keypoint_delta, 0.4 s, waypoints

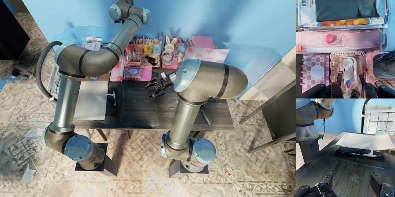R 18 895 587, -86 42 -29, -32 0 95, 70. L -127 783 964, -6 100 -2, 8 3 100, 32. Camera 996, 2 86 51, 100 -2 0

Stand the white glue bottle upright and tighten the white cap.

done
